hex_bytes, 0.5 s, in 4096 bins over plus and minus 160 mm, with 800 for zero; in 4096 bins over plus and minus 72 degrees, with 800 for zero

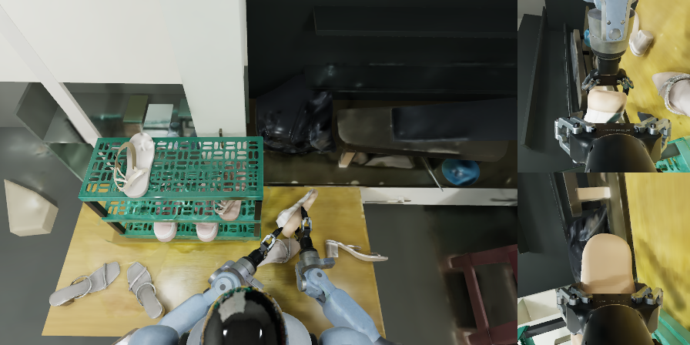R 172 1191 485, -11 21 97, -18 96 -23, 94. L 85 1146 380, 62 33 71, -24 94 -23, 103. Camera 1361, 1 87 49, 100 -1 0

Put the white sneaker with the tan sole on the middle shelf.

8008008008008008007AB8567BAA167E57FA7FD000
